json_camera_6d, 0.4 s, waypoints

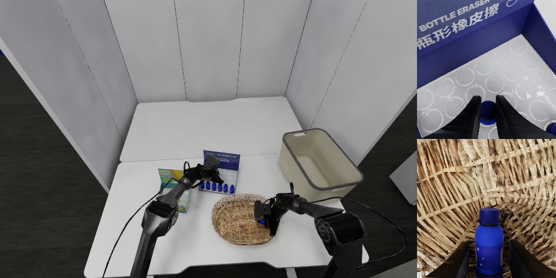R 265 380 953, -13 66 74, 20 -71 68, 37. L 40 183 1106, 46 15 88, 74 47 -47, 15. Camera 994, -3 -69 -72
{"right": {"position": [0.265, 0.380, 0.953], "rotation": [-0.971, -0.237, 0.038, 0.199, -0.709, 0.677], "gripper": 0.037}, "left": {"position": [0.040, 0.183, 1.106], "rotation": [0.484, -0.868, -0.110, 0.744, 0.474, -0.471], "gripper": 0.015}}

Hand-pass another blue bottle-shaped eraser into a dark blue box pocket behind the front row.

{"right": {"position": [0.265, 0.380, 0.953], "rotation": [-0.971, -0.237, 0.035, 0.198, -0.709, 0.677], "gripper": 0.000}, "left": {"position": [0.039, 0.185, 1.107], "rotation": [0.485, -0.869, -0.103, 0.743, 0.471, -0.474], "gripper": 0.027}}
